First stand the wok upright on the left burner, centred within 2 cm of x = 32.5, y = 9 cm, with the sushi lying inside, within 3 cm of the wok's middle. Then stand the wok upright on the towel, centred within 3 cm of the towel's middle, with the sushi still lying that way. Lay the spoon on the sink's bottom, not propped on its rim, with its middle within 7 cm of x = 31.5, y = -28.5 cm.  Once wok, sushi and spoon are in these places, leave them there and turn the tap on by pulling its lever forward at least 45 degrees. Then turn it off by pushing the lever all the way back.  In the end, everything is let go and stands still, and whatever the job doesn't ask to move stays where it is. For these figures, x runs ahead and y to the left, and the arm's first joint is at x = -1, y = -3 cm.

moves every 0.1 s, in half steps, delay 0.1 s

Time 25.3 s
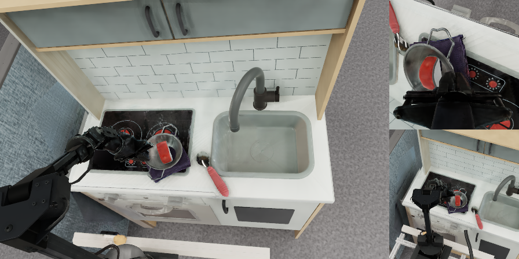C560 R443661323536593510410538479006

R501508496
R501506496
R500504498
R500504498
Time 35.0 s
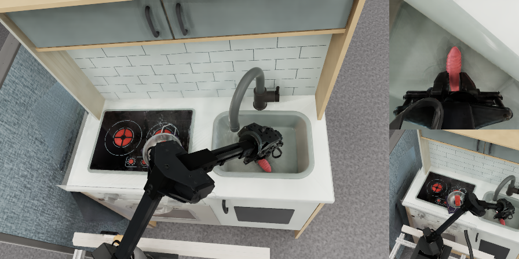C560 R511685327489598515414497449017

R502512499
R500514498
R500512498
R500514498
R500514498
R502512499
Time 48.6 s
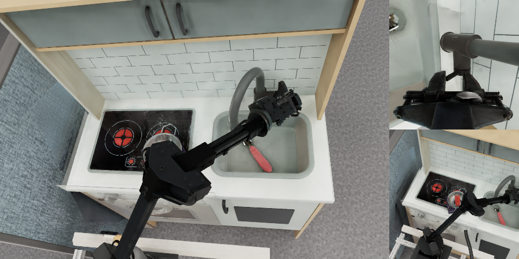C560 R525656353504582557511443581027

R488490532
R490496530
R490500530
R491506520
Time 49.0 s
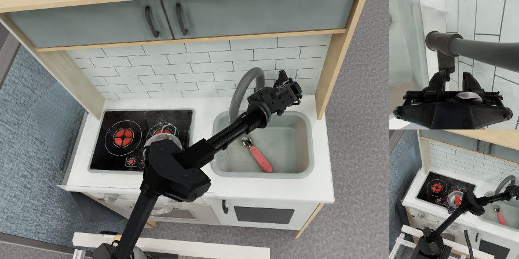C560 R526653358506580560510440579027

R489506520
R488508524
R489508526
R490508524
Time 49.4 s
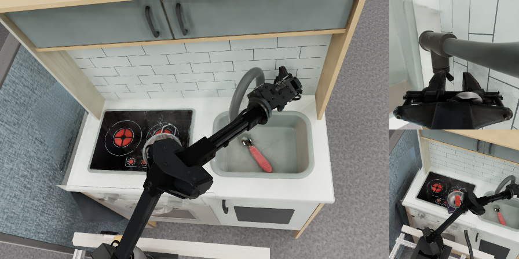C560 R526653360507580560510440579027

R488510515
R486510513
R487508511
R486508513
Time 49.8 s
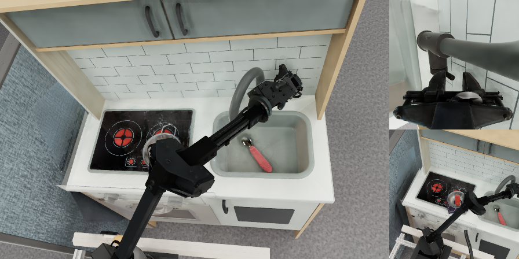C560 R526653360506580559510441580027

R486510513
R487510511
R489506512
R489508510
R489494493
R490480481
R492458467500500498515
R495442453502502499515
R494460443505502497522
R495486439503504497515
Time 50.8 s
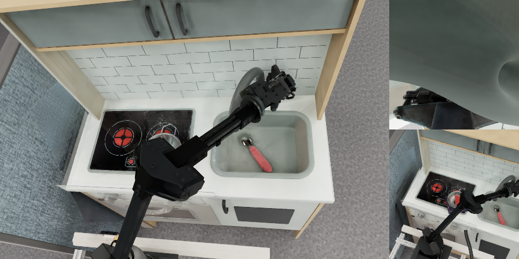C560 R520649355503581559506441581048

R502496453500506498508
R499496465
R498498467504504499500
R496498466
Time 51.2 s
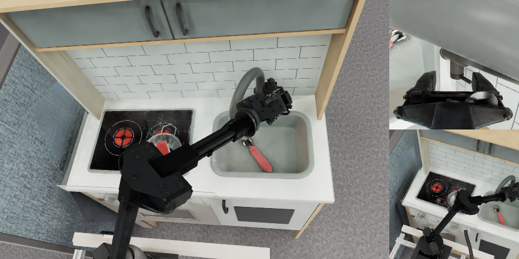C560 R517651348502581558507442581055

R504496470502506499500
R504494476503506497500
R505494479
R505494479
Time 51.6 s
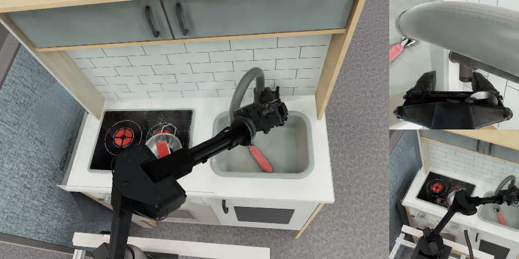C560 R516653345502581559508441581055

R505492479
R505494479
R509492482
R510490486
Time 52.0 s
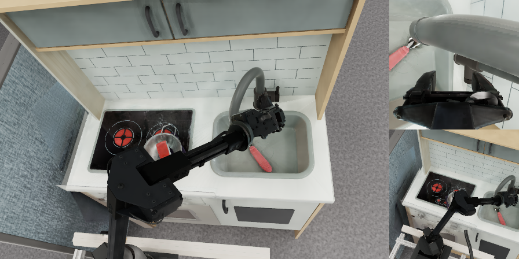C560 R515654343502581559508441581055

R513488489
R510488492
R512488493
R510488492
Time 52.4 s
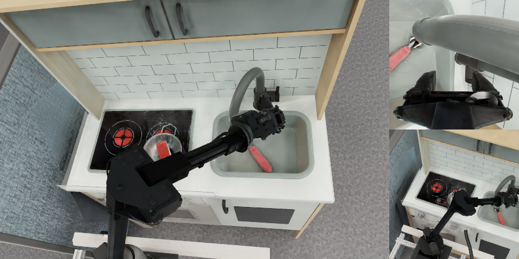C560 R515653342503581559508441580055

R508492494
R505496495
R502498499
hold
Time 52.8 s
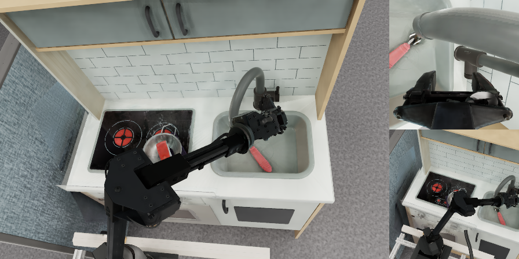C560 R516652341504580559508440580055

hold
hold
hold
hold
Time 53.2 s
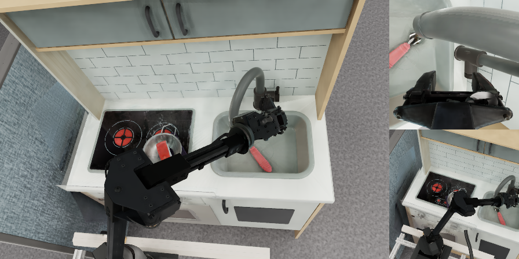C560 R516652341505580559508440580055

hold
hold
hold
hold
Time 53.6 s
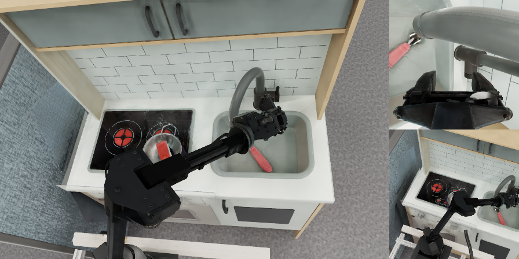C560 R516652341505580560508440580055

hold
hold
hold
hold
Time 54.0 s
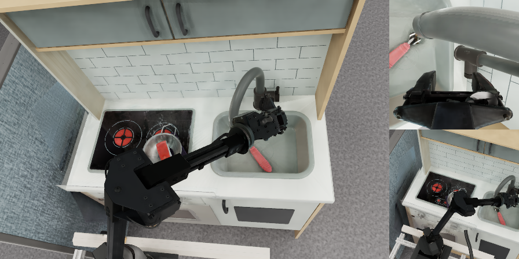C560 R516652341505580560508440580055

done
